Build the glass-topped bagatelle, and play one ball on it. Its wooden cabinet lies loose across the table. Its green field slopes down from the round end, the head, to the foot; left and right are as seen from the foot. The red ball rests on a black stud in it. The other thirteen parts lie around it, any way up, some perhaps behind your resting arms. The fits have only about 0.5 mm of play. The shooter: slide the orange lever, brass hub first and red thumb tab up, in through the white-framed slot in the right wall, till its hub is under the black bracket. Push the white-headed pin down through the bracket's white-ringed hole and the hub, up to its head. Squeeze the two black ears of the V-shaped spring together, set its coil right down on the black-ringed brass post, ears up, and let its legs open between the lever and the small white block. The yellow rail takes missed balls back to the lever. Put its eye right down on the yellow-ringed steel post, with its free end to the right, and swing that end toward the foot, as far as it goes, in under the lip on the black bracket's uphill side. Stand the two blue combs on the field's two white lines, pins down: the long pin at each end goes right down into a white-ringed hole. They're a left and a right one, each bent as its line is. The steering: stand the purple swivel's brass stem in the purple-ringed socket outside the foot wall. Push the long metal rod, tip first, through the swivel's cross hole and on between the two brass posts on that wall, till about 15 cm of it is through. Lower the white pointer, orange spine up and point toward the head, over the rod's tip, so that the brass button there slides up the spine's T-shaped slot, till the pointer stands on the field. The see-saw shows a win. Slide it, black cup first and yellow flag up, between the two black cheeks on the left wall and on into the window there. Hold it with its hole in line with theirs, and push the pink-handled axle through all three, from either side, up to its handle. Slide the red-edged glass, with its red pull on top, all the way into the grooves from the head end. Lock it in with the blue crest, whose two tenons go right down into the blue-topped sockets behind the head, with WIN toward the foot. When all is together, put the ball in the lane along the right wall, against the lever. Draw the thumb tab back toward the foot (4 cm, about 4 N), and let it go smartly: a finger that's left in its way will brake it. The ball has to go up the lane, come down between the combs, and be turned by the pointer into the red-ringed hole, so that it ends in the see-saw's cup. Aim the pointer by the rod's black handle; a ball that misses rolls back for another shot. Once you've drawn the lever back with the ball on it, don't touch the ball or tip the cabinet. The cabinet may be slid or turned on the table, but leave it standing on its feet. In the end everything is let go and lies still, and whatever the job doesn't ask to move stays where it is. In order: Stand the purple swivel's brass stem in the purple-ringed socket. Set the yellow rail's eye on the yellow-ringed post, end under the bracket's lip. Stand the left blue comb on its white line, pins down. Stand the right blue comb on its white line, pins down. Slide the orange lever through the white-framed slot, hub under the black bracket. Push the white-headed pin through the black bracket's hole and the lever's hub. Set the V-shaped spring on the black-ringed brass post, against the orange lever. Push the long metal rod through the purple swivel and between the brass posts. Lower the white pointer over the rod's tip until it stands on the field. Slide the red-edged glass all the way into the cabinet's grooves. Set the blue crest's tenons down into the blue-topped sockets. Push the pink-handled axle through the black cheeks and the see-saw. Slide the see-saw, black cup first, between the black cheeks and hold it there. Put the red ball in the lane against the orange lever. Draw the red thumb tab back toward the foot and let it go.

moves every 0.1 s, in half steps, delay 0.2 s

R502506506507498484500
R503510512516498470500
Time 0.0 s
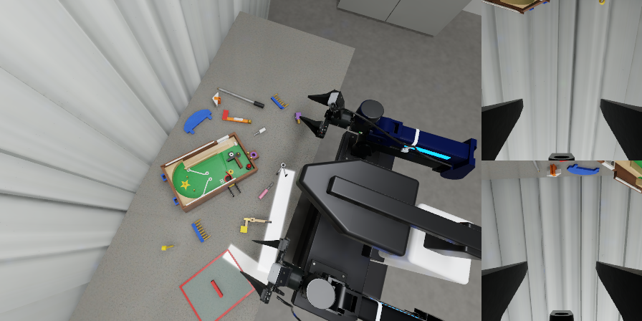C574 R553677348409511540459496409084 L506673231408508538462504408084

R504518516525490449500
R506526521532486434500
R507534523531478427500
R507540523530472424500
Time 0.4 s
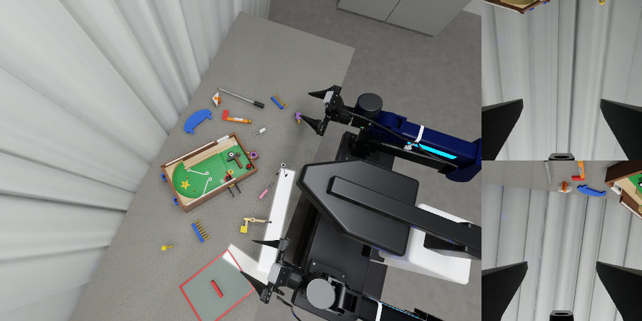C574 R554680351413528541462516409084 L506673231408508538462504408084

R509542522524464426491
R510542524521460427491
R509544522515454429488
R511546523509448430493
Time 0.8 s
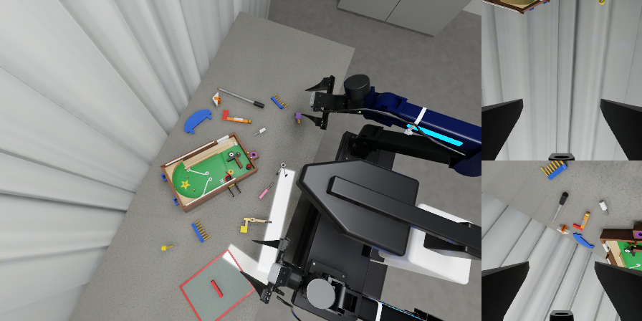C574 R557687357429561536492543410078 L506673231408508538462504408084

R511550523500442435489
R513554521493438438492
R512556519483434446488
R514556520474432452492
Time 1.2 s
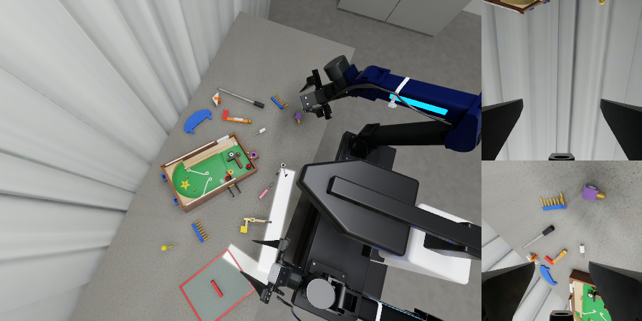C574 R559696364454586520539540417064 L506673231408508538462504408084

R516558517467432461489
R516560513461432468492
R515560511452436478490
R514558509447438485493
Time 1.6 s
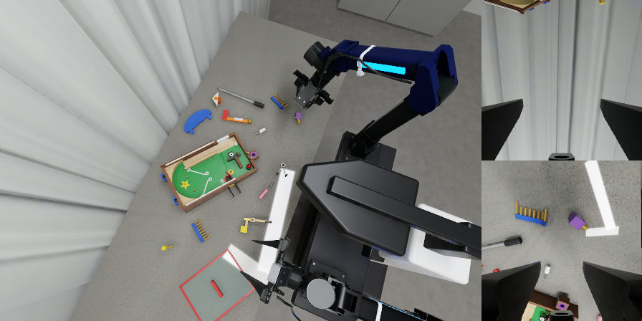C574 R562706371480598493578511438050 L506673231408508538462504408084

R516556507444442494495
R515556505441446502500
R517554504437454510500
R515552500437458514500
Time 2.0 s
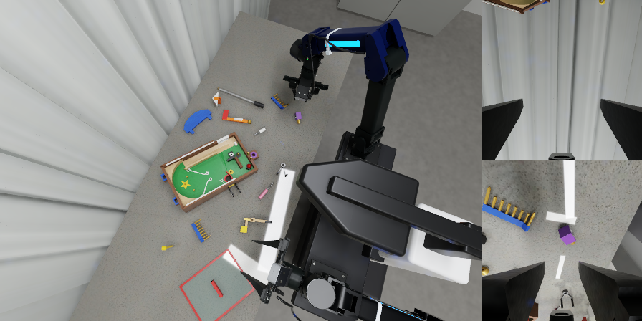C574 R564719378497592461595490471041 L506673231408508538462504408084

R515548494440466517500
R514546486445472518500
R511536474460484512500
R509528462472492505500
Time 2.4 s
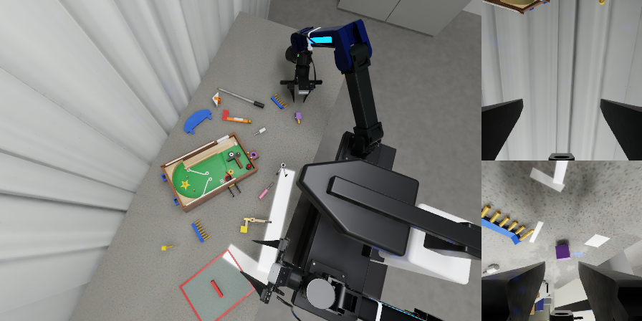C574 R566731383503575434600495498040 L506673231408508538462504408084

R502514467481498501500
R502508473487500499500
R502500478488500498500
R503496480490500496500
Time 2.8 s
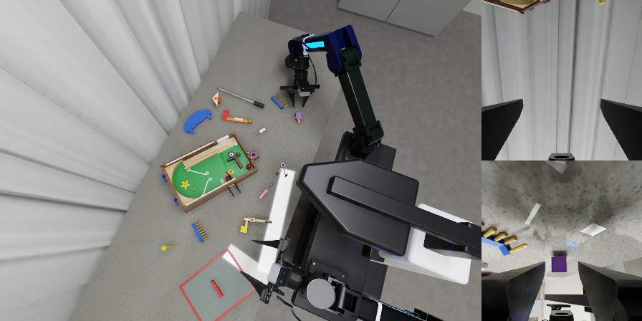C574 R567737381503567426600500504040 L506673231408508538462504408084

R503494480490500496500
R503494480490500496500
R503494480490502496500
R503494481490502496500
R503494481490502496500
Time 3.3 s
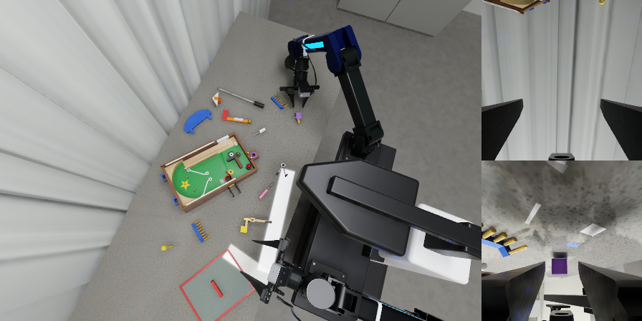C574 R567738380503567426600501505040 L506673231408508538462504408084

R503494481490502496500
R503494481490502496500
R503492481490502496500
R503492481490502496500
R502494484490500496500
R503494486490500496500
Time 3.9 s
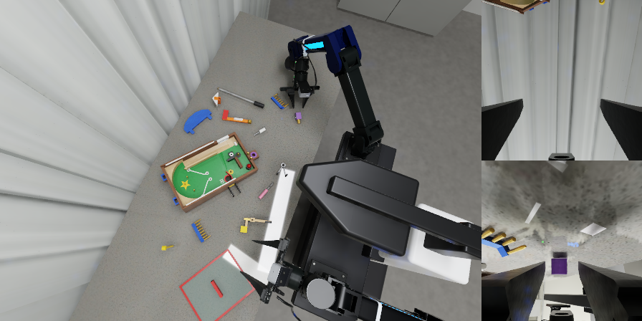C574 R567738380503567426600501505040 L506673231408508538462504408084

R503494486492500497500
R503494486492500497500
R503496486492500497500
R502496488492502497500
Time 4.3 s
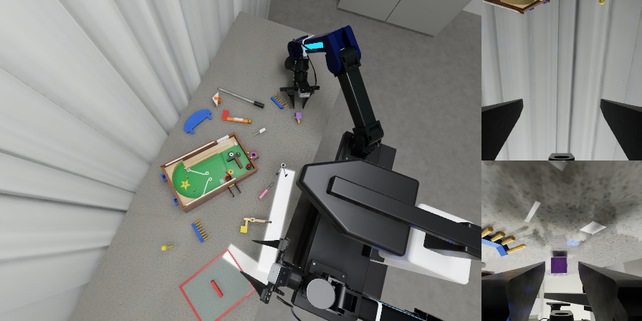C574 R567738379503566425600500505040 L506673231408508538462504408084

R502494488492500497500
R502494488492500497500
R503496486492500497500
R503496486492500497500
R503496486492500497500
R503496486492500497500
R503496486492500497500
R503496486492500497500
R502496488495502498500
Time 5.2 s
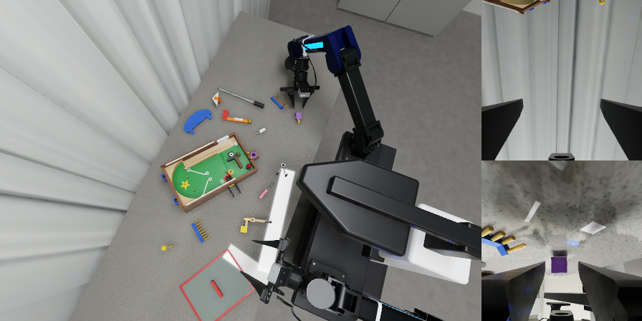C574 R567737379503566425600500505040 L506673231408508538462504408084

R500498494
hold
hold
hold
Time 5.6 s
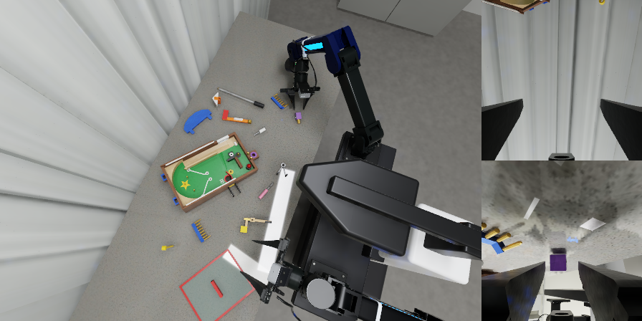C574 R567737378504564423600500505040 L506673231408508538462504408084

hold
hold
hold
hold
hold
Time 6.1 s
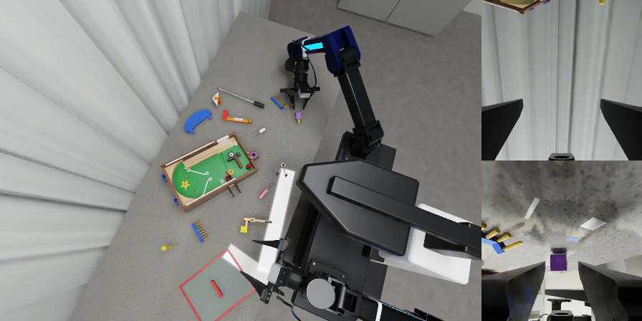C574 R567737378504564423600499504040 L506673231408508538462504408084

R501506491
R500512483
R497516482
R496514489
R497512493
R501512491
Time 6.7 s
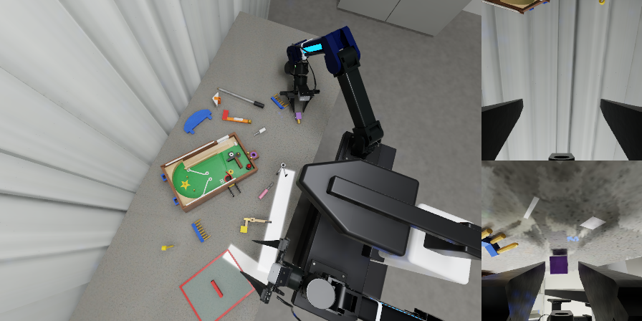C574 R567739375504563423600499504040 L506673231408508538462504408084

R500512489
R499510492
R500508494
R500508494
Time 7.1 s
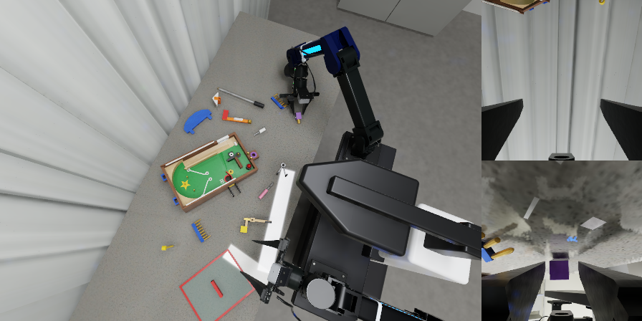C574 R567740373504564423600499504040 L506673231408508538462504408084

R500506496
R499504498
hold
hold
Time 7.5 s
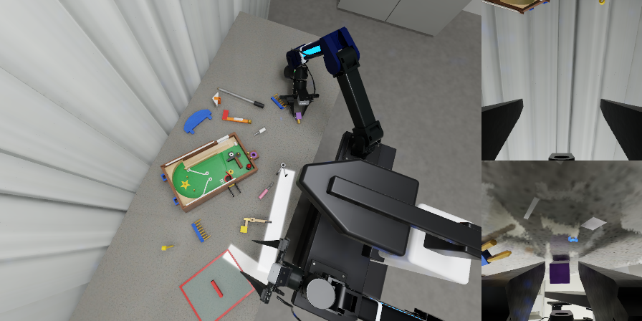C574 R567741372504564423600499504040 L506673231408508538462504408084

R500502500501500502460
R500502500501500502460
R501502502501500502476
R501502502501500502479
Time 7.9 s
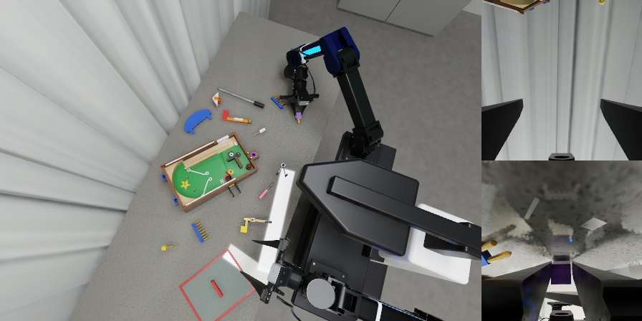C574 R567742372504564423600499504023 L506673231408508538462504408084

R501502502500500500479
R501502502500500500479
R501498502
R500494500
R501494502
R502494499
R502496499
R502496499
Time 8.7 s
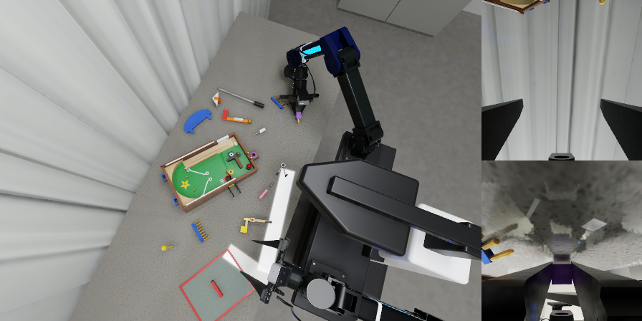C574 R566741372503564424600500504022 L506673231408508538462504408084

hold
hold
hold
hold
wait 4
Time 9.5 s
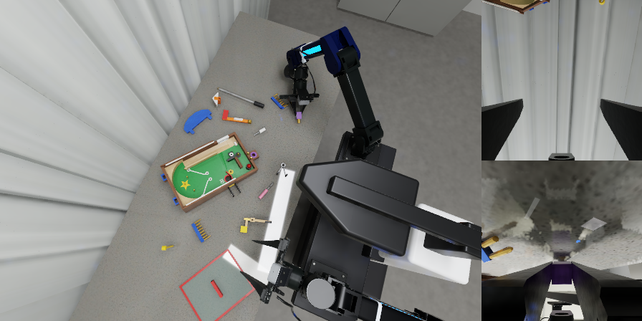C574 R567741372503564423600499504022 L506673231408508538462504408084

R502486499
R500474500
R494458496500504494490
R487452490501508487490
R465460477504520466490
R446474468505532448490
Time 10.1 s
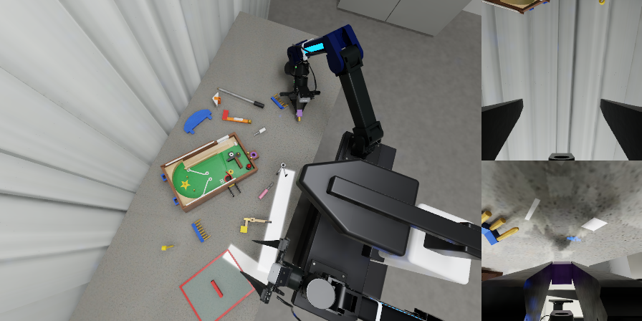C574 R566735372504565424600498503022 L506673231408508538462504408084

R432484460509544436490
R432486460512550433490
R434486458516554431490
R435486455518554431490
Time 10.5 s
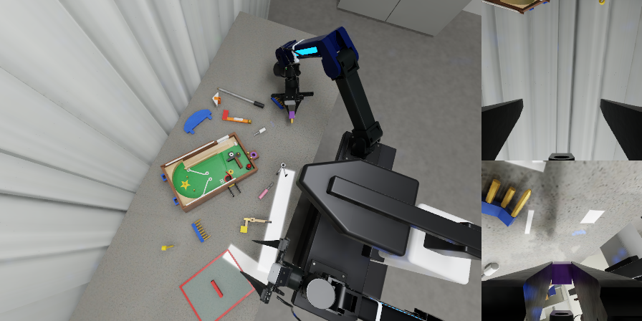C574 R556730366511566426593466483022 L506673231408508538462504408084

R436484452518556432490
R439486449520558436490
R443486448521560438490
R441486448521562440490
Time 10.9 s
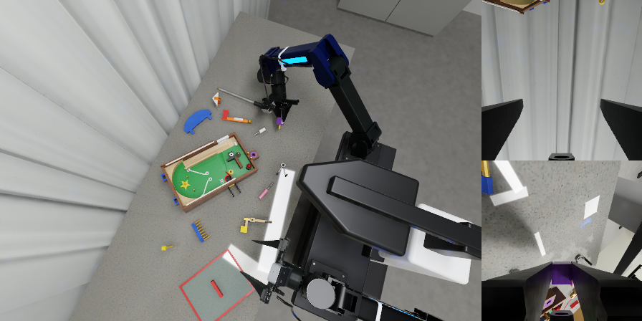C574 R544726357518569430560436452022 L506673231408508538462504408084

R440486446522562442490
R444486445522564442490
R445486444525564443490
R448486445525566443490
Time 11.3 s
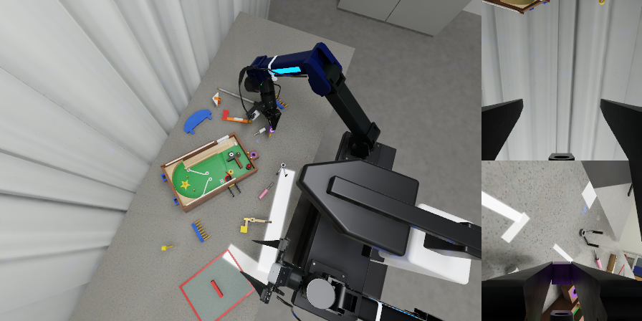C574 R534723346521571433511430429022 L506673231408508538462504408084

R451488446523566445490
R451488446524566447490
R453488448523568450490
R453486448524568452490
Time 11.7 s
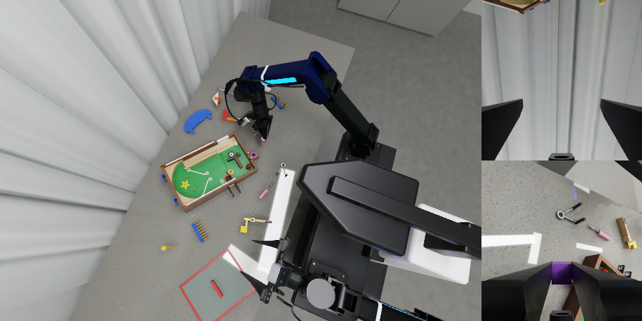C574 R526720336524573436457448426022 L506673231408508538462504408084

R457492452523566454490
R461498457520562458490
R470516473515544473490
R475530486509526486490
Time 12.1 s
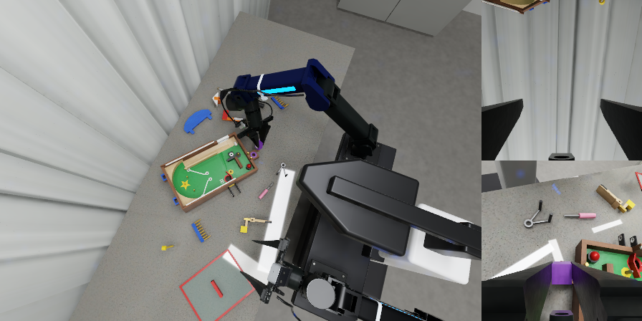C574 R519718326523575437419479446022 L506673231408508538462504408084

R481532497505512496490
R487524499
R487512501
R489508500
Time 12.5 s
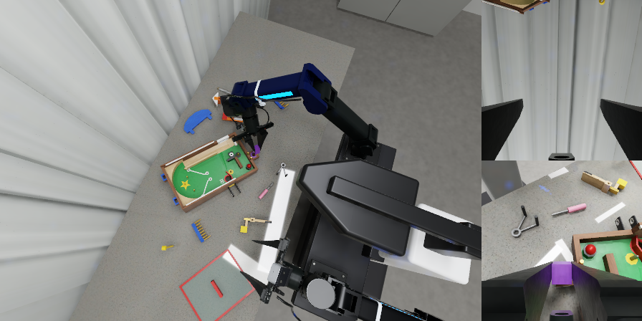C574 R516722323522575437410491458022 L506673231408508538462504408084

R491508499
R491508499
R491508499
R492508501
R492508501
